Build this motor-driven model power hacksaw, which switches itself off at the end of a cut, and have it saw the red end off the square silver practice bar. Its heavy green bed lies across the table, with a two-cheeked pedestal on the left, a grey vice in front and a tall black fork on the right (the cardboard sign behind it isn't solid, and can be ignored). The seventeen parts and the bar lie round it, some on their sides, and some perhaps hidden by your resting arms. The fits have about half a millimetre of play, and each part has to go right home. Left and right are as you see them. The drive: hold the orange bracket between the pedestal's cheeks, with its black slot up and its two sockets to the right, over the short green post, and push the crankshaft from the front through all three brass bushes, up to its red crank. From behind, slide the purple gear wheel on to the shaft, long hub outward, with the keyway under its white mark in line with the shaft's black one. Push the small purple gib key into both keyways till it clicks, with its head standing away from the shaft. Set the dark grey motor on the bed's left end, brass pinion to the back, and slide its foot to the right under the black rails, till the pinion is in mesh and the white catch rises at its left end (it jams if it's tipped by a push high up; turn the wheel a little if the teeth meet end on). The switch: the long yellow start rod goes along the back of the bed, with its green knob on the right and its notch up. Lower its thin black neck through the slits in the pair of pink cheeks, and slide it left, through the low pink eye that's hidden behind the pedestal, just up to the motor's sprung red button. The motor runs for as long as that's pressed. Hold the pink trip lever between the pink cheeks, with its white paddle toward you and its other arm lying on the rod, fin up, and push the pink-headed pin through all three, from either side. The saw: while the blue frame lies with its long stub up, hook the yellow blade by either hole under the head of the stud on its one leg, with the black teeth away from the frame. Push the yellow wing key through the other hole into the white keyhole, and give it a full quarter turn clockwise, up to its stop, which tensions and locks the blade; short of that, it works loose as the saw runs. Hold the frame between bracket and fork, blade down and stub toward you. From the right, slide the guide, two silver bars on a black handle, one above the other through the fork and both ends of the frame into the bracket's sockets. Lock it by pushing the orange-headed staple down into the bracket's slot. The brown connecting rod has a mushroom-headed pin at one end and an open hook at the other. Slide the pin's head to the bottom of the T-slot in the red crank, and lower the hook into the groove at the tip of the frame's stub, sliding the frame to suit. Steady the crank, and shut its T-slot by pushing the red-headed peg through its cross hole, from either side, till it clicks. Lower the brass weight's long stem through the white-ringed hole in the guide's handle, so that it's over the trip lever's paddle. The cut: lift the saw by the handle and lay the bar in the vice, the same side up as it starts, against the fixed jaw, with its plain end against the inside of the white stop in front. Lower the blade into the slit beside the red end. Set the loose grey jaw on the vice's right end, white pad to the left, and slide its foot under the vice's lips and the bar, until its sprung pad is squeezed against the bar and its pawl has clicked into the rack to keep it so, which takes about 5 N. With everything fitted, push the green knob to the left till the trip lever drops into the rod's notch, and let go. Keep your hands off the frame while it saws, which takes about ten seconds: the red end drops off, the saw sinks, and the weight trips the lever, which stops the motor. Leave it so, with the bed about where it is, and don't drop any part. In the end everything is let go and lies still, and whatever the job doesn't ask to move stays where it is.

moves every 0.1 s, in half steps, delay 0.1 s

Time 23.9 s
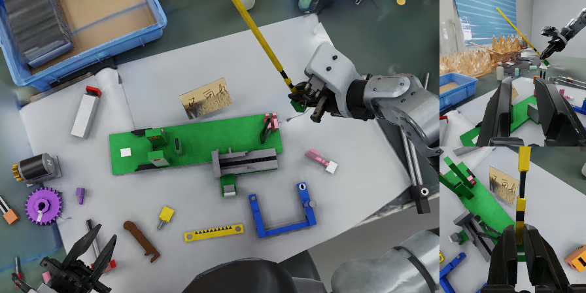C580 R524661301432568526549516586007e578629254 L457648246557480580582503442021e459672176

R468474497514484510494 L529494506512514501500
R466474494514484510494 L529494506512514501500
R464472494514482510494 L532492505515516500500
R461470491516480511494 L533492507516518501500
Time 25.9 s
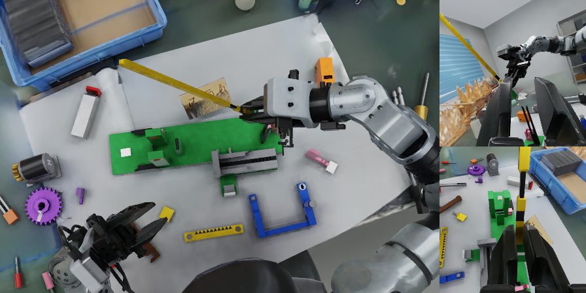C580 R502650289414551504500493600007e575634258 L476641252580457541557537426021e459681196

R473478471516478509494 L530494503514516502500e489498518
R473478469518476509494 L530492503514516502500e487496517
R476480474514478508494 L527492501512514501500
R477482472514478508494 L520490497509510498500
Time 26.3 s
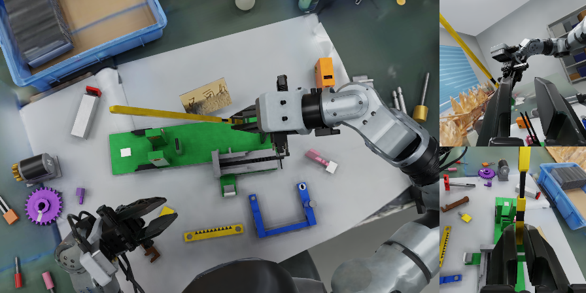C580 R499649285412548497489486598007e575635259 L480640254584456533552543426021e458681199

R478484469517478507494 L516496496504508499500
R479482465519476507494 L514496496502506501500
R482484470515478506494 L512496495e488494497
R483486472514478508494 L512496495e485494494
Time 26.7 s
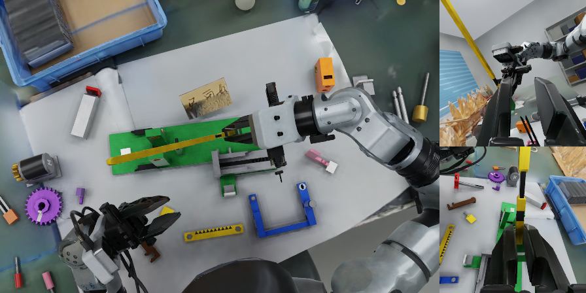C580 R496648279412547489476477595007e574636259 L481640254584456531551544426021e457681200

R483488472515480506494 L510496495502506499500
R484488470515480506494 L510496495503506497500
R485492473513480506494e492516506 L510496495501506496500
R486488477512484508494e492514506 L510496495501506498500
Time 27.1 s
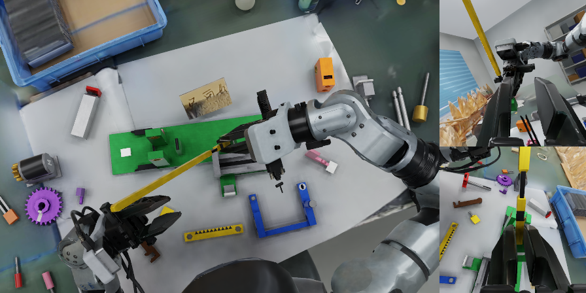C580 R494648275413547483467471590007e573637260 L481640254584455531551545426021e456680199

R489488480512486508494 L510496495
R493488481513488506494 L510496495
R491488481511486505494 L510496495502506499500e487494496
R491490481509486505494 L510496495502506499500e487492496
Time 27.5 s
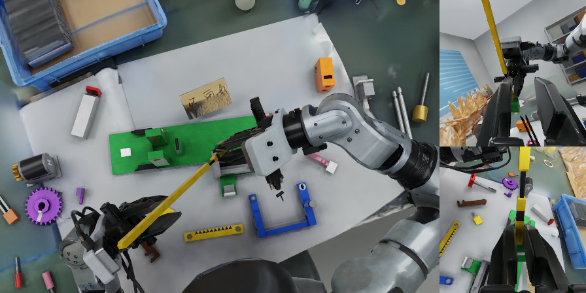C580 R493648272414547480461466586007e573639260 L481640254584455531551545426021e456680199

R492490483509488505494 L510494495502506499500
R492492483509488505494 L508494494501506496500
R492492483509490507494 L508496494
R492492485507490506494 L510496495
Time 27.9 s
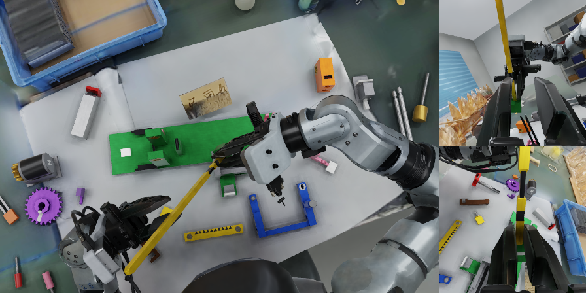C580 R493648270415547477458463583007e572639260 L481640254584455530551545426021e454679199

R493494488505492506494 L509496496
R493494490505492504494 L510496495
R493494488505492504494 L510496495
R494496486505490504494 L510496495
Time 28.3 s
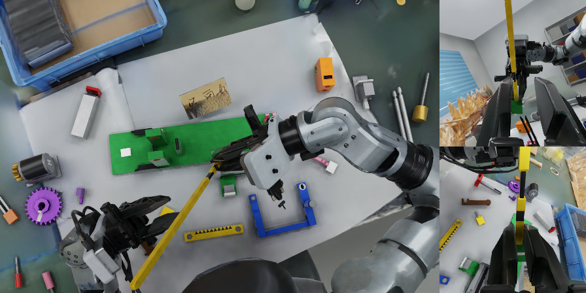C580 R493649269415547476455461581007e572639260 L481640254584455530551544426021e454679198

R494494486507490506494 L510496495
R493496488507492506494 L508496494e490494497
R493496488505492504494 L507496496e488494497
R493496488505492504494 L505496497
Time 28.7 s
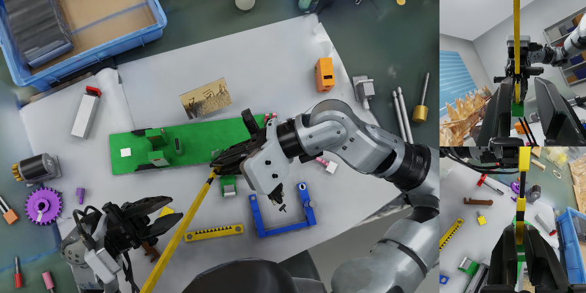C580 R492649268416547474453459578007e572640260 L482639254584455529549545425021e454679198

R493496488505492504494
R495494488505492506494
R495494490503494505494
R496492493503496505494
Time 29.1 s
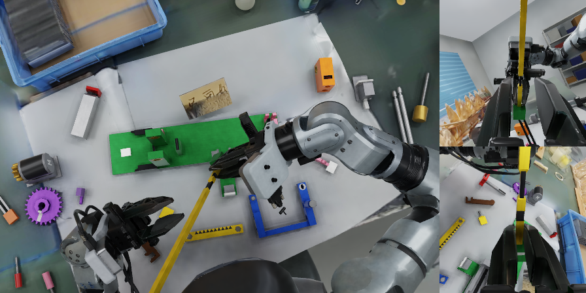C580 R492650266417548473451457576007e572640260 L482639254584454529549545425021e453679198

R495492494
R495492494
R495492496
R495492496
R495492496
R495490496
R495490496
R497492497
R497492497
R495490496
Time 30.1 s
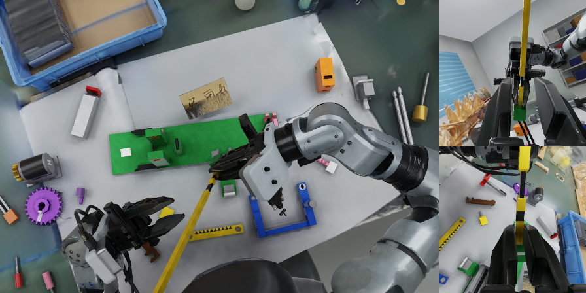C580 R492650266417548472450457575007e572641260 L482639253584454528549544425021e453678198

R494490498
R494490498
R494490498
R495490496
R495490496
R495490496
R494490498
R494490498
R496490499
R495490496
R495490496
R495490496
R494490498
R493486496503496505494
R493482496502496507494
R493484494502496507494
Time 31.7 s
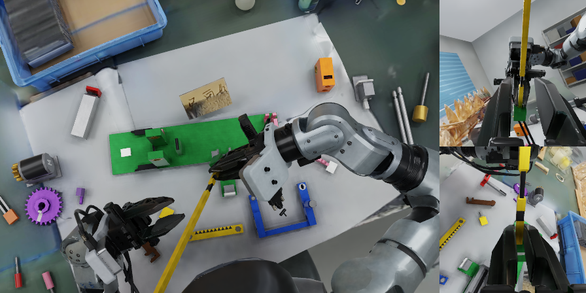C580 R492650266417548472450456575007e572641260 L482639253584454528549545425021e453678198

R493486494500496506494
R495488496
R497492497501498502494
R499494498
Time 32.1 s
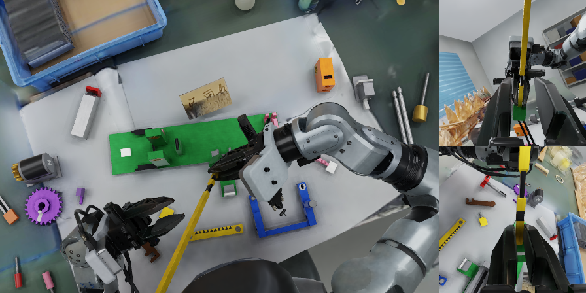C580 R492650266417547472450456575007e572641260 L482639253584454528549545425021e453678198

R499496498
R497494497
R497492497
R497492497
R497492497
R497492497
R497492497
R497492497
R497492497
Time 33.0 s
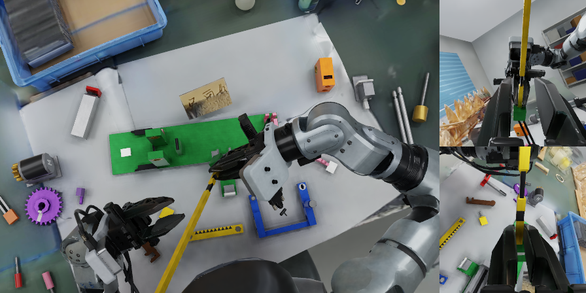C580 R492650266417548472450456575007e572641260 L482639253584454528549545425021e453678198

R496494499
R496494499
R496494499
R498496499
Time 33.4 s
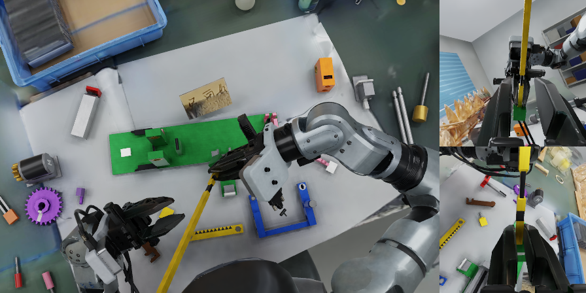C580 R492650266417547471450456574007e572641260 L482639253584454528549545425021e453679198

R498496499
R498496499
R498496499
R498496499
R498496499
R498496499
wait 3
L502500501
L506500502
L507498504
L509498505
L509498505
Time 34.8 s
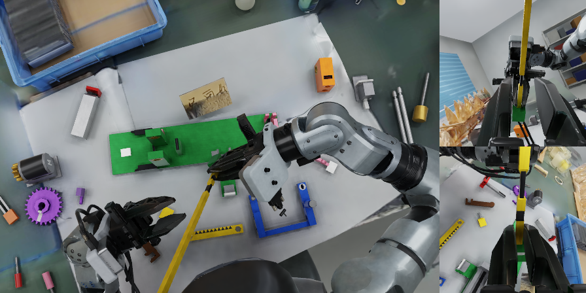C580 R492649266416547471450455574007e572641261 L483638254584454528549545425021e453679199

L509500505499500502500
L509500505
L507500504
L510500503
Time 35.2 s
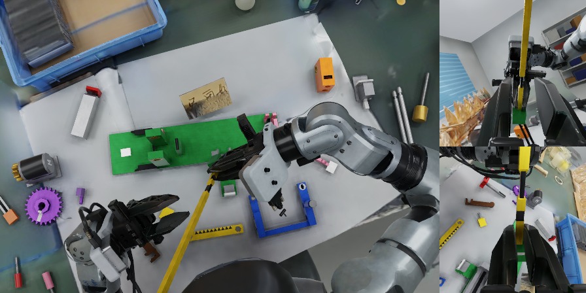C580 R492649266416547471450455574007e572641261 L484638254585454528549545425021e453679199

L510500503
L510498503
L509498505
L509500505
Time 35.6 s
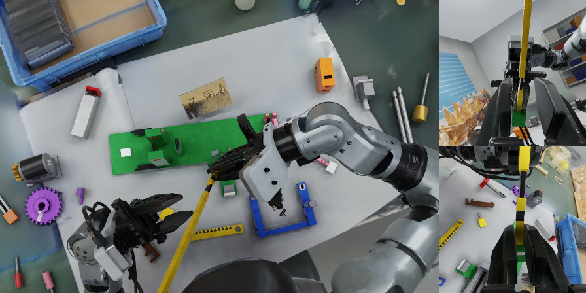C580 R492649266416547471450455574007e572641261 L485638255585454528549545425021e453679200

L509500505499500502500
L509500505
L509500505
L509500505
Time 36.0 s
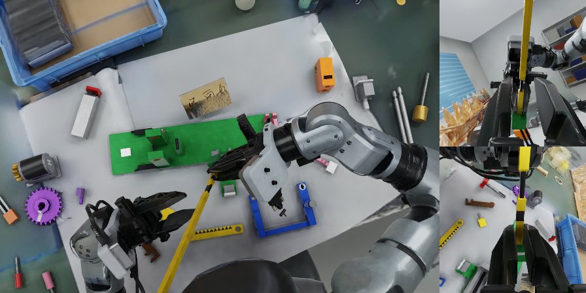C580 R492649266416547471450455574007e572641261 L487637255585455528549545425021e453679200

L510498503
L510498503
L510498503
L509496505
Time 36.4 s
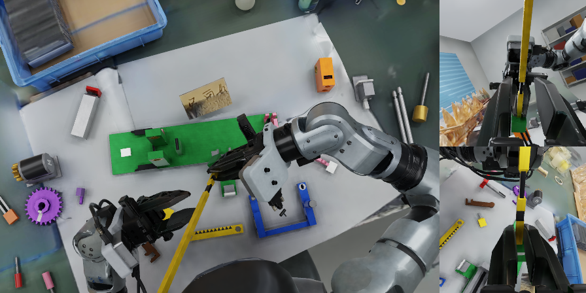C580 R492649266416547471450455574007e572641261 L488637256585455528548545425021e453679201

L509496505
L507498504
L508500502
L508498502
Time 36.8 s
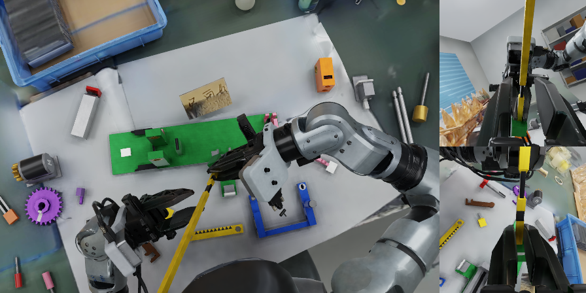C580 R492649266416547471450455574007e572641261 L489636256585455528548545425021e453679202

L510498503
L509498505
L509498505
L509498505
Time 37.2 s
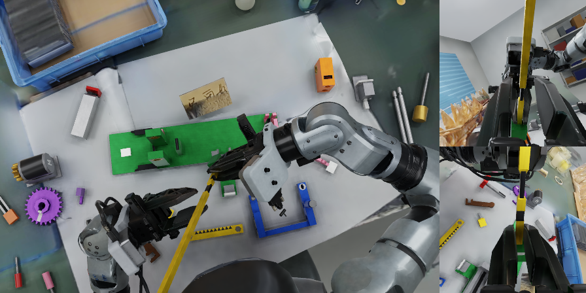C580 R492649266416547471450455574007e572641261 L490636257585455528548545425021e453679203

L508498502
L508498502
L510496503
L509496505
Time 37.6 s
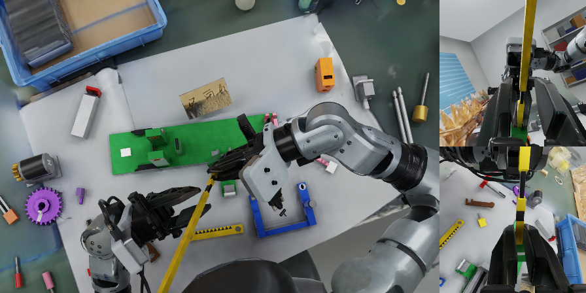C580 R492649266416547471450455574007e572641261 L491635257585455528548545425021e454679203

L509498505
L509498505
L510498503
L508498502
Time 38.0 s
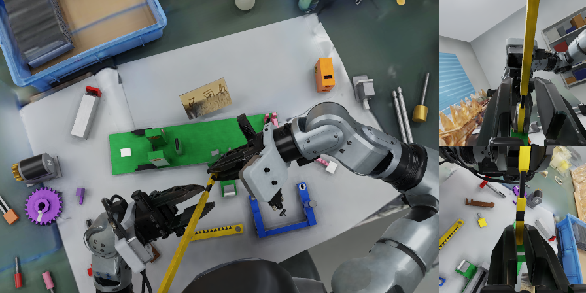C580 R492649266416547471450455574007e572641261 L493634257585455528548545425021e454679204

L506500502
L503500503
hold
hold
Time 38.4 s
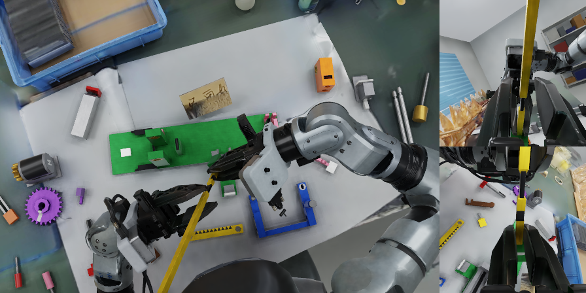C580 R492649266416547471450455574007e572641261 L493634257585455527548545425021e454679204

hold
hold
hold
hold
hold
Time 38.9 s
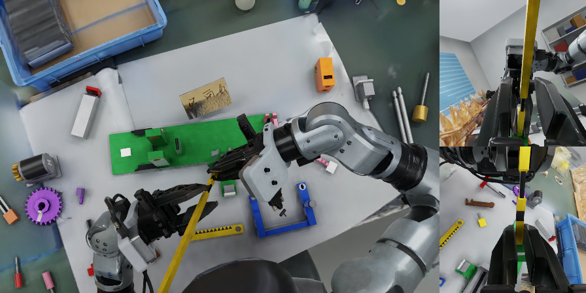C580 R492649266416547471450455574007e572641261 L494634258585455528548545425021e454679205

L500500500500500500479
L500500500500500500479
L500502500500500500492
L501502498499500502494
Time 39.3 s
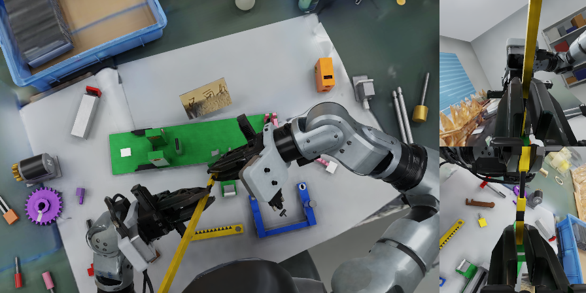C580 R492649265416547471450455574007e572641261 L494634258585455528549545425007e454679205

L501502498499500502494
L501502498499500502494
hold
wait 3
R501500502498502499514
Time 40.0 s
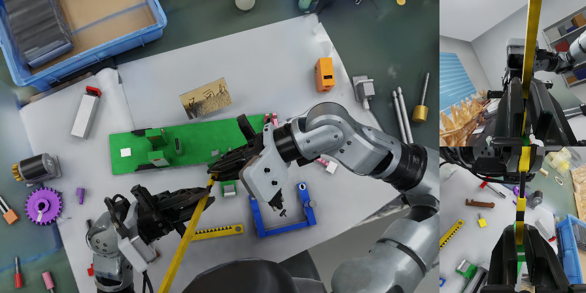C580 R492649265416547471450455574007e572641261 L494634258585455528549545425007e454679205

R501500502500502500513
R502500501498500499509
R502504499 L498494499
R502504499 L498494499
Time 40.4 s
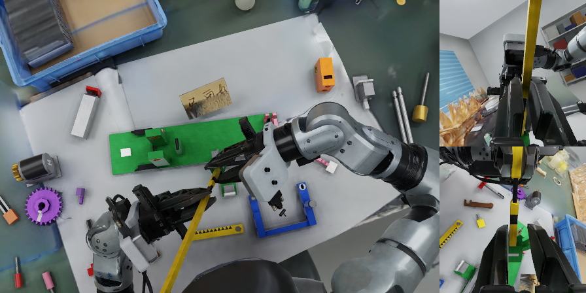C580 R491648266416546472450455574018e572641261 L494635258586457528548545425007e454679204

R502504499 L498494499
R502504499 L500496500
R502504499
R503506497
R503506497
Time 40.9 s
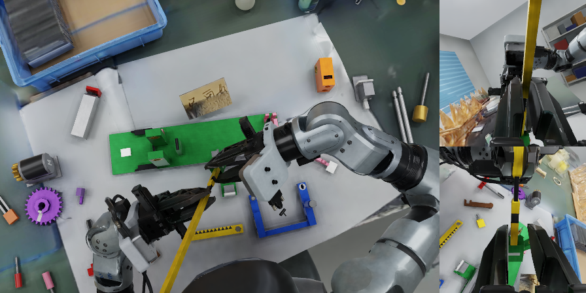C580 R491648266416546472450455574018e571641261 L494635258585457529548545425007e454679204

R501504498
R501504498
R502506499
R502506499
R502506499
R502506499
R502506499
R502506499
R502506499
R502506499
R502504501
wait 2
